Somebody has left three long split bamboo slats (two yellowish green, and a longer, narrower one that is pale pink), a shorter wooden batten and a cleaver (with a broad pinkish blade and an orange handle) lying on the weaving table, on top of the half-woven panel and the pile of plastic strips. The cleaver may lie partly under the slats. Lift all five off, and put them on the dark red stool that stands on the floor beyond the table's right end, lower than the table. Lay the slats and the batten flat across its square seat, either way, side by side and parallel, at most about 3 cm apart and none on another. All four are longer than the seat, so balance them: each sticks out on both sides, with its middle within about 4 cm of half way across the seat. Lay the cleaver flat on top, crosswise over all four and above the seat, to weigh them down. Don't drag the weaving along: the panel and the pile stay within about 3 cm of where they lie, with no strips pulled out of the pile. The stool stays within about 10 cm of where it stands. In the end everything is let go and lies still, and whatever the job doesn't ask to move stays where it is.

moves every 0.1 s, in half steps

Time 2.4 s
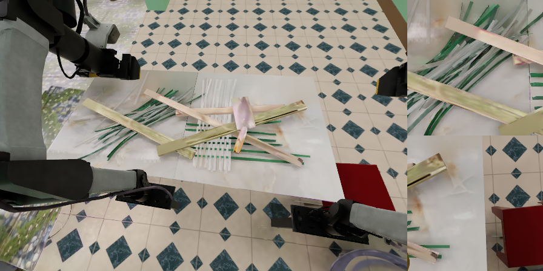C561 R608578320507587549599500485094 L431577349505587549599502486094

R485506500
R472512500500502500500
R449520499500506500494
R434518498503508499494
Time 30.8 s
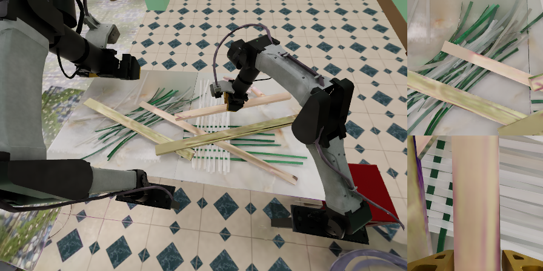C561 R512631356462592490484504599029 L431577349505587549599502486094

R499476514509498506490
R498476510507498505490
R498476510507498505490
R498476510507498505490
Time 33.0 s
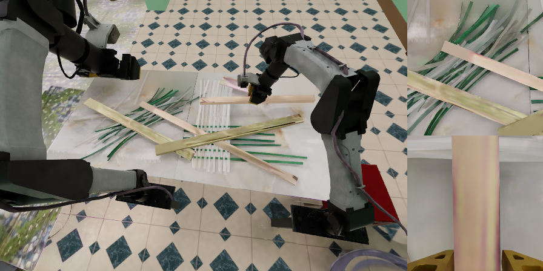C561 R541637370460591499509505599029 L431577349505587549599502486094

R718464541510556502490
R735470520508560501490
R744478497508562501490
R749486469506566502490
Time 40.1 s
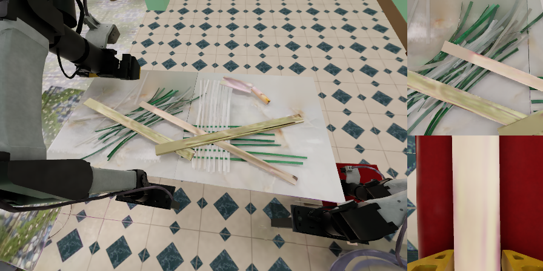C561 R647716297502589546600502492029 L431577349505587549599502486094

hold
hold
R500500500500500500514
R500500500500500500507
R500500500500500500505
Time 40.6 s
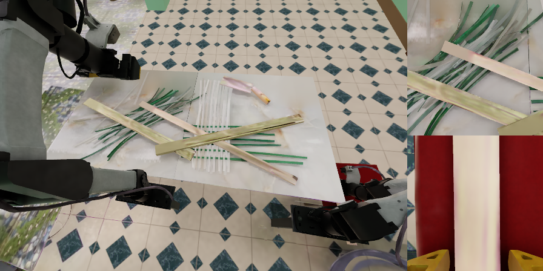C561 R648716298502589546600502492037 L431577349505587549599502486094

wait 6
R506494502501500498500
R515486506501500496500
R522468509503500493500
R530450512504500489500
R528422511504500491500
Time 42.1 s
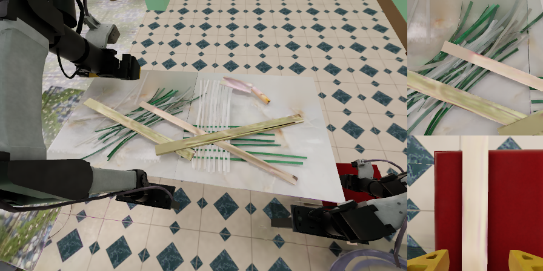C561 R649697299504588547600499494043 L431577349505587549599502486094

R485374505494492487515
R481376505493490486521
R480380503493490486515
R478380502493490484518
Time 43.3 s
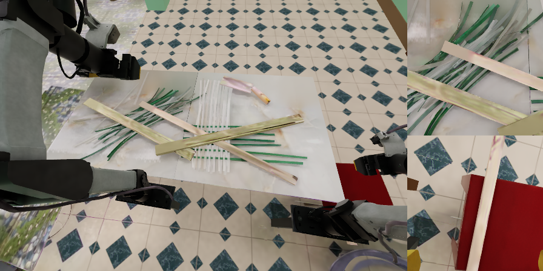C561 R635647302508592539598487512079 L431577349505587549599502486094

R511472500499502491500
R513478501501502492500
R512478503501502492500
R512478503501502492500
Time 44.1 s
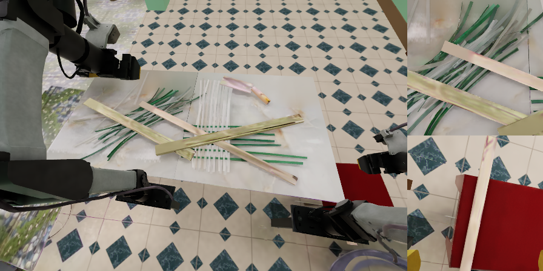C561 R637644302511591539598483512079 L431577349505587549599502486094

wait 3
R499498504500498500500
R490494520499490502500
R479486541499478502500
R463482567500464504500
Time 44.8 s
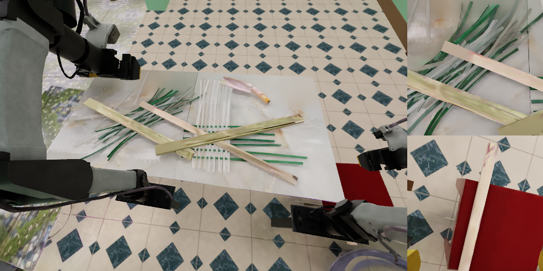C561 R635641306509591540597483518079 L431577349505587549599502486094

R445484584499452508500
R424484599498442510500
R402480612498432510500
R378476618500424511500
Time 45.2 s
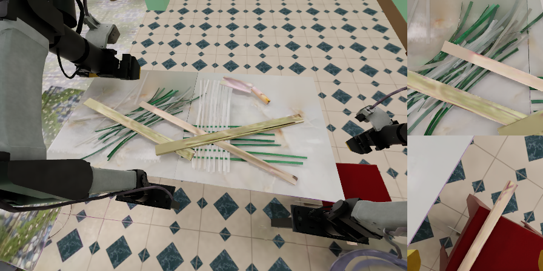C561 R623635323494592538588487546079 L431577349505587549599502486094

R358474616499418513500
R336476605499414514500
R317476593499412514500
R303478575499412514500
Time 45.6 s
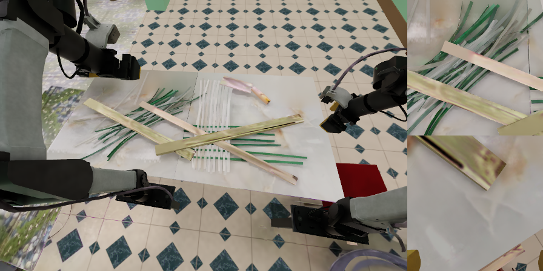C561 R597629340474592528558492581079 L431577349505587549599502486094

R293482556496412516500
R291484534496414516500
R295490512494418515500
R307492493494424515500
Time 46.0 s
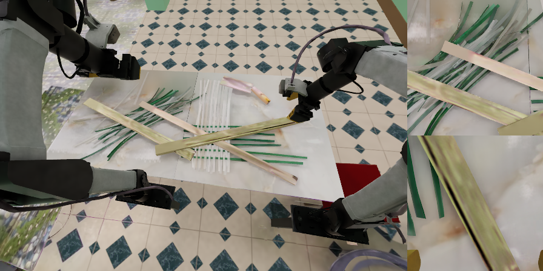C561 R563623346460591510516497599079 L431577349505587549599502486094

R323496480495432513500
R344502471493440512500
R371504466494448510500
R402510470492460510500
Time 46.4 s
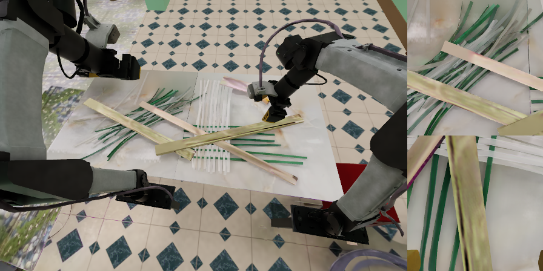C561 R538620342455589496486498599079 L431577349505587549599502486094

R436514477493472508500
R465516486493484506500
R481518493494490504500
R489520496494492504500
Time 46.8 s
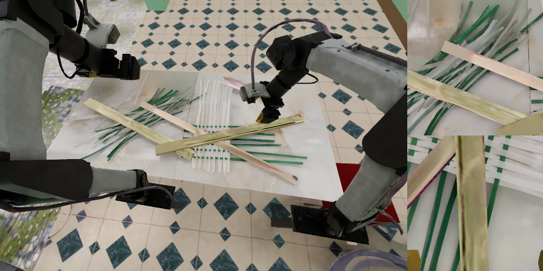C561 R533620341455589493479497598079 L431577349505587549599502486094

R490520494494494504500
R490522494492494503500
R490522492492494503500
R492520493492494503500
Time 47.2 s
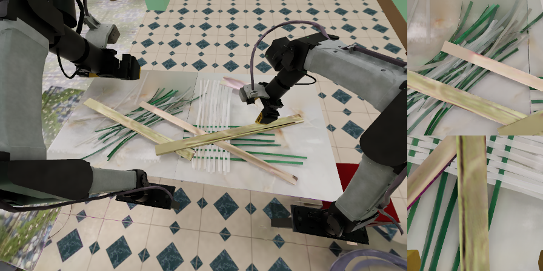C561 R533621341454588491478499597079 L431577349505587549599502486094

R494512493495496502500
R495506496
R497502497
hold
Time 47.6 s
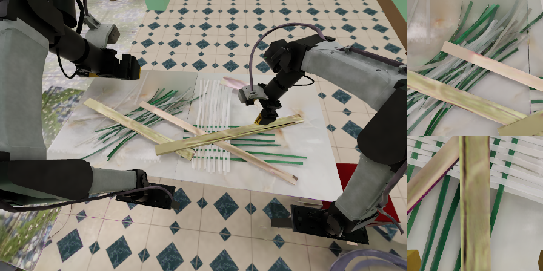C561 R532622340453588489476500597079 L431577349505587549599502486094

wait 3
R496512499
R489520496502500501500
R475544488504500501500
R464564482506502502500
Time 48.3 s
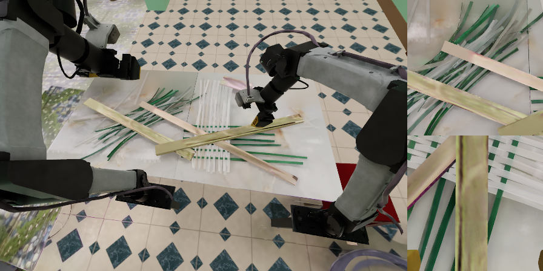C561 R529627340452587490474497597079 L431577349505587549599502486094

R474546479
R475542477502506501500
R472540489506506502500
R472544483506506502500
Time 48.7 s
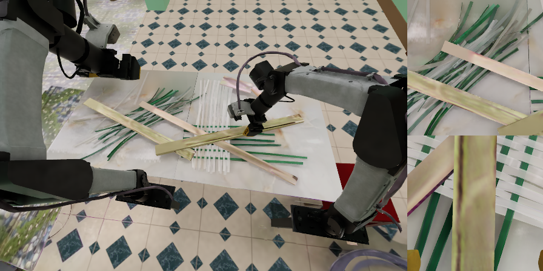C561 R522637337451587492473494596079 L431577349505587549599502486094

R482542486501506498500
R495538491495508496500
R503536499494508493500
R504542500492506493500
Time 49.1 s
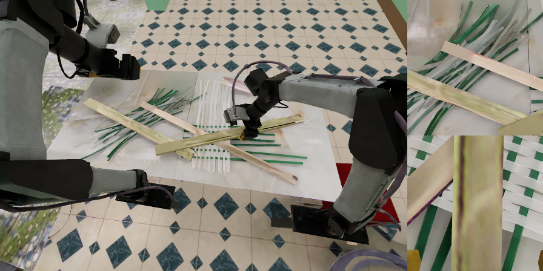C561 R520642336451587491473495596079 L431577349505587549599502486094

R505538498494506493500
R502530501496506494500
R504524501496506494500
R504528501496504494500
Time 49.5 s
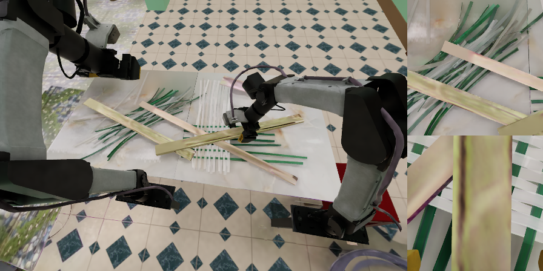C561 R520646335452587488474498596079 L431577349505587549599502486094

R505526504496504494500
R504522506498504495500
R503512508
R503504510
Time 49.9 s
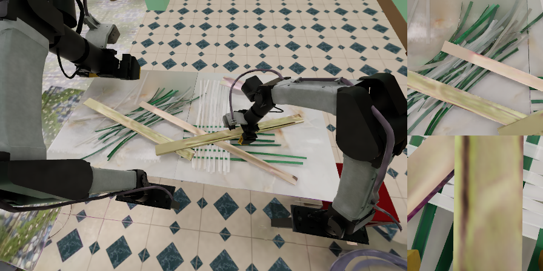C561 R520649335453587486474501596079 L431577349505587549599502486094

R503502510
R503502510
R501502509
R501502509
R502502507
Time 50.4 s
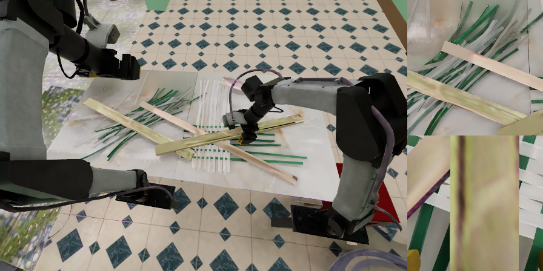C561 R520649335453587487475501597079 L431577349505587549599502486094

R502502505
R501502503
hold
hold
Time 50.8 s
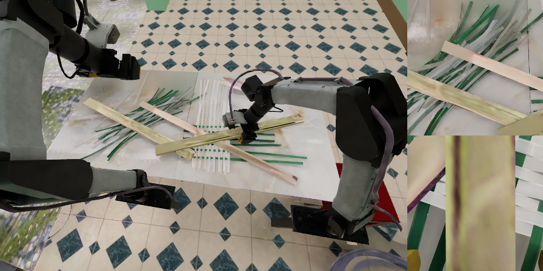C561 R520650336454588488475501597079 L431577349505587549599502486094

hold
hold
R500500500500500500460
R500500500500500500460
R502502494497500501460
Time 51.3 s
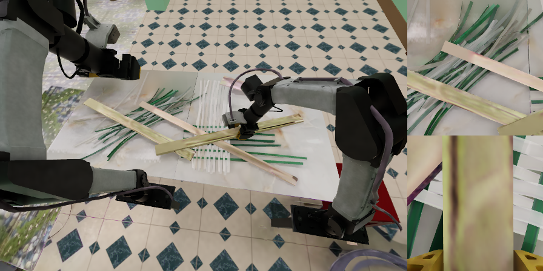C561 R520650337454588489476500597043 L431577349505587549599502486094

R500500494497500501460
R500500494497500501460
R500500494497500501460
R495458507509500506490
R489418517521500513490
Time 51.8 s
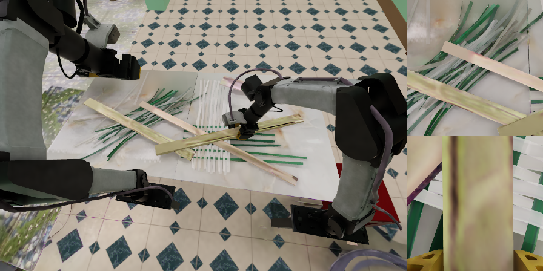C561 R520650337454588489476499597043 L431577349505587549599502486094

R506398507516500508490
R521380495511500504490
R534374490506500500490
R537374499507498498490
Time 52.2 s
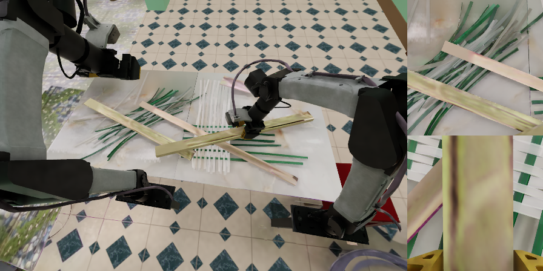C561 R524639331458589484476506597043 L431577349505587549599502486094

R534386511511498500490
R524400520516498502490
R512424520519496507490
R504440517518496509490
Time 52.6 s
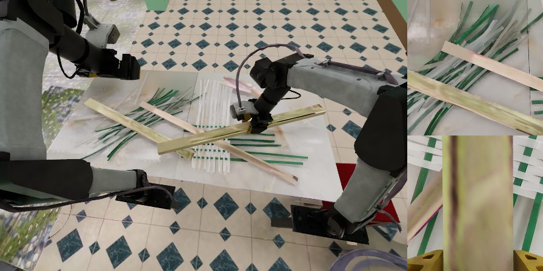C561 R528631332461591483476508597043 L431577349505587549599502486094

R502448516518498509490
R502448516516498508490
R503448514516498508490
R500448515516498508490
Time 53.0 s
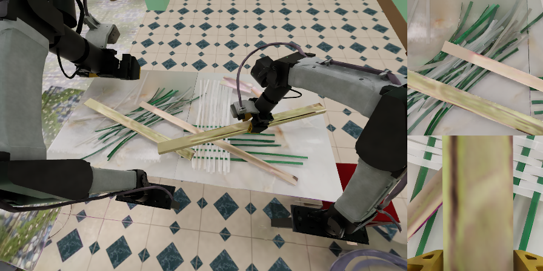C561 R528630332461591485476506597043 L431577349505587549599502486094

R499454513514498508490
R499470508509498506490
R499490502
R501502498
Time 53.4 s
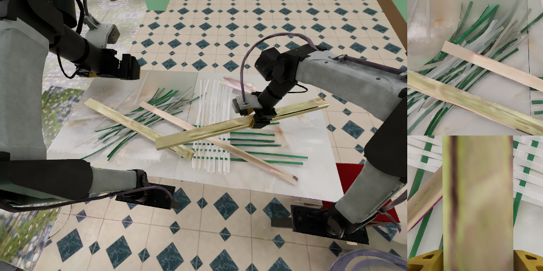C561 R528624334459590489475500597043 L431577349505587549599502486094

R499504497
R498504499
R498504499
R499504497
R498504499
R499504497
R498504499
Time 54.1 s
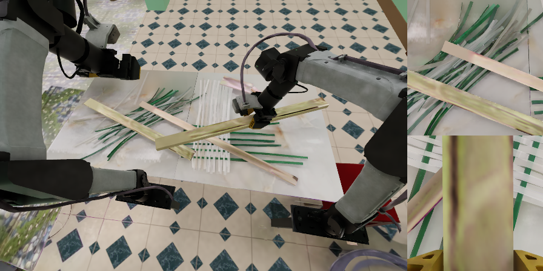C561 R528624333458590489475500597043 L431577349505587549599502486094

R500504500
R500504500
R515504495498506499490
R529506492498512499490
R556508483498524499490
R576502476500532500490
R572496477500532500490
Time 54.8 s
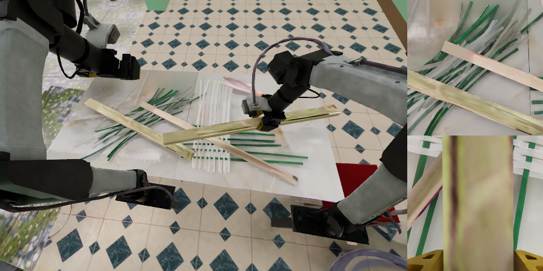C561 R536626332457590492483501599043 L431577349505587549599502486094

R572498477498534499490
R574504476498534499490
R578510473496534499490
R579508473498536499490
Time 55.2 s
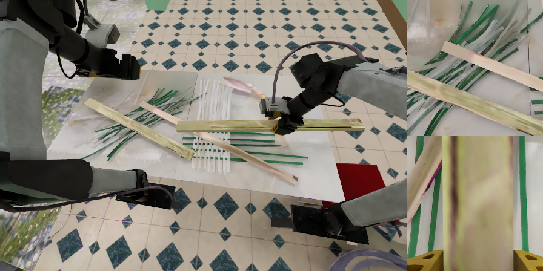C561 R550625329456590501503500600043 L431577349505587549599502486094

R579508473498536499490
R578510473496536499490
R577512474496536499490
R579514473498536499490
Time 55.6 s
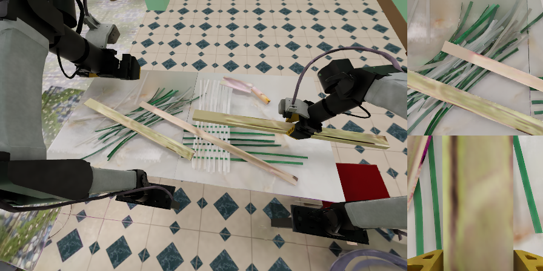C561 R563625325456590510523500597043 L431577349505587549599502486094

R577514474498534499490
R578514473498534499490
R578516473498534499490
R573518473497532501490
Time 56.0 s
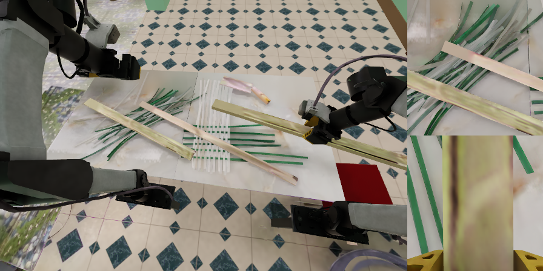C561 R577626322459590518542500591043 L431577349505587549599502486094

R573518473497532501490
R574518471497532501490
R571518472498530499490
R571520472498528499490
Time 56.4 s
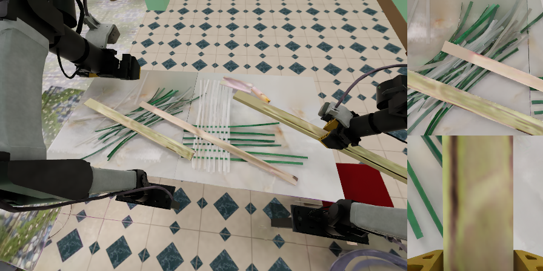C561 R590627318464589526560501580043 L431577349505587549599502486094

R572522470498528499490
R569524471500526500490
R569524471500526500490
R571524472500528500490
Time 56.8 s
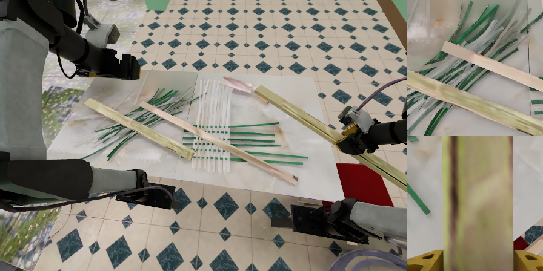C561 R604629315469589532574501568043 L431577349505587549599502486094

R569524473499526502490
R567530473499528502490
R569536473497528503490
R564540474496528505490
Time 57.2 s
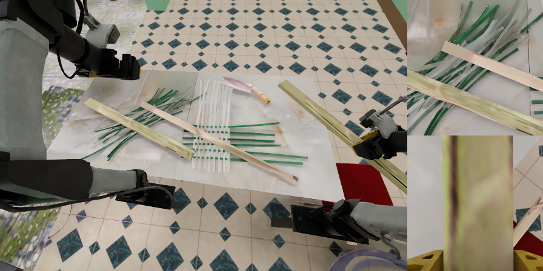C561 R618630311477589540585498553043 L431577349505587549599502486094

R565544472495528507490
R567544473496528505490
R562544473495528507490
R562544473495528507490
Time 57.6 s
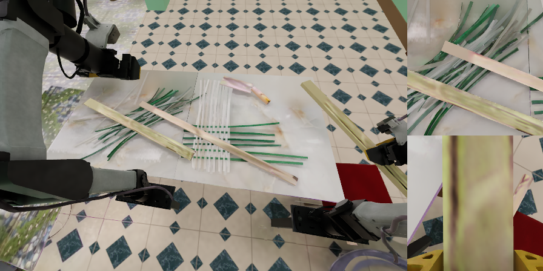C561 R630635308484589543593499538043 L431577349505587549599502486094

R566544474496530505490
R567542477498530506490
R568546480498530506490
R570548480498532506490
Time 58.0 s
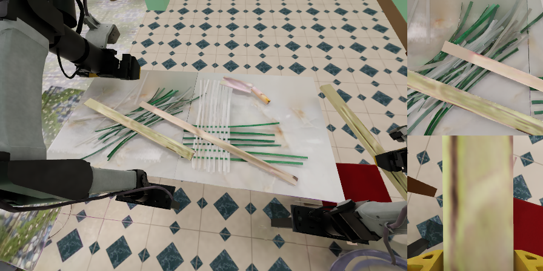C561 R642642304490589545597500523043 L431577349505587549599502486094

R569546484499532504490
R566550485499530504490
R563558486499530504490
R560562485499528504490
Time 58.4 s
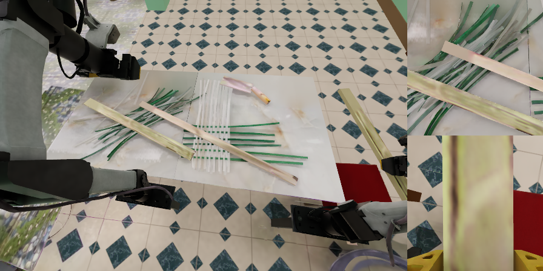C561 R653650301497588547600499508043 L431577349505587549599502486094

R549572485498524506490
R542578486496522505490
R533582487496520505490
R522588487495516507490
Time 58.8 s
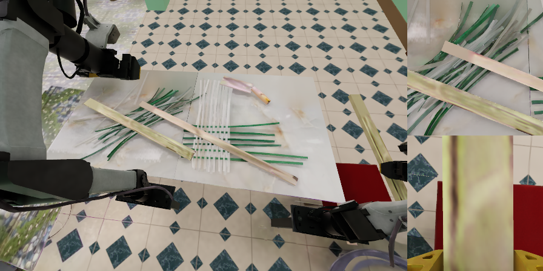C561 R661661300502588548600498498043 L431577349505587549599502486094

R510596487494514509490
R500598485494512509490
R491600486494508509490
R482604484492506510490
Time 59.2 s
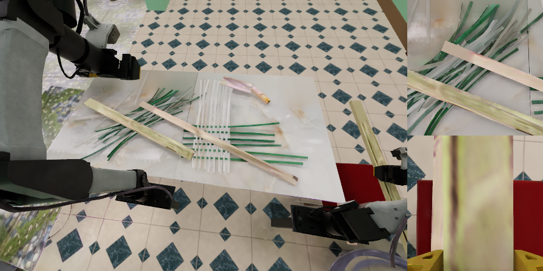C561 R665673301505587549600497495043 L431577349505587549599502486094

R474608483491506512490
R472608485491504512490
R472608485492504510490
R474604485492504510490
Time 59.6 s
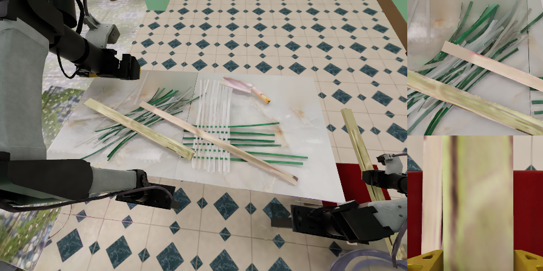C561 R664688300504588548600498494043 L431577349505587549599502486094

R476602480493504508490
R484600476493504506490
R492594476494504504490
R493582469494502504490
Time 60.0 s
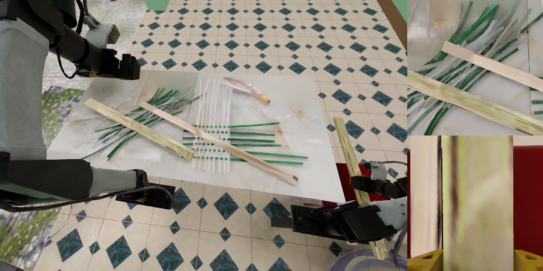C561 R662703297502588547600501492043 L431577349505587549599502486094

R492568467
R491556468
R491548473
R489542479
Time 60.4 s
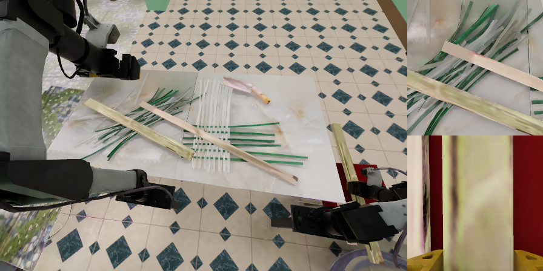C561 R663710293502589546600502492043 L431577349505587549599502486094

R488536482
R487532484
R488530487
R488530487
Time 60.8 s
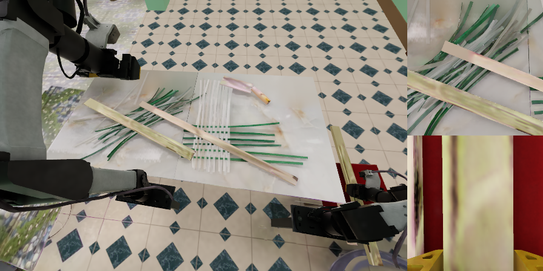C561 R663713292502589546600501492043 L431577349505587549599502486094

R486530486
R484530485
R484526487
R484520492
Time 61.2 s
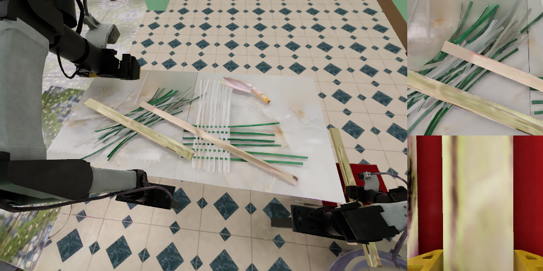C561 R663715290503589546600501492043 L431577349505587549599502486094

R485516494
R487514495
R487514495
R486514497
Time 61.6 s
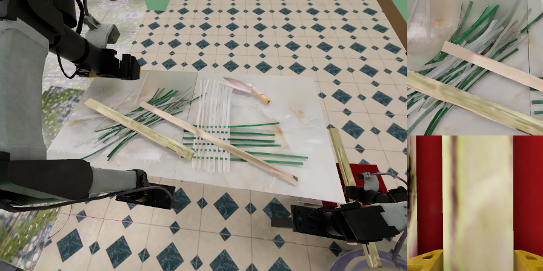C561 R663716290503589546600501493043 L431577349505587549599502486094

R486514497
R490508498
R494504498
hold
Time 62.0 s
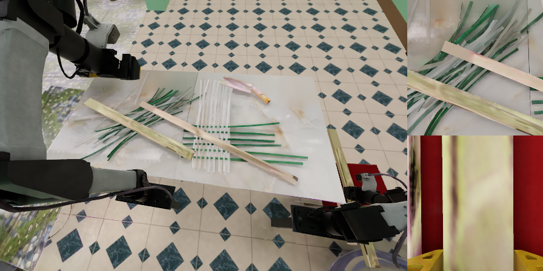C561 R661717289502589546600502493043 L431577349505587549599502486094

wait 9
R496502499500502500514
R498500499500502500507
R494502498499502502505
R490502498
